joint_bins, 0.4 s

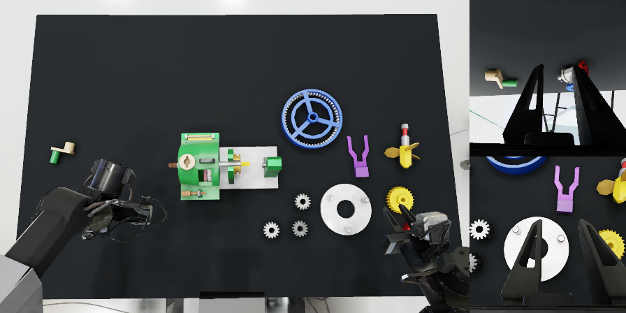R joints -15 50 -37 -1 20 -8, 302 -331 194, 78 11 -61, 14 -99 0, 29. L joints -20 89 -82 61 26 80, 307 312 120, 5 32 -95, -99 15 0, 22. Camera 325 3 853, 14 0 -99, 0 -100 0

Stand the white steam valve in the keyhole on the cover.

128 128 128 128 128 128 80 165 112 176 76 138 174 61
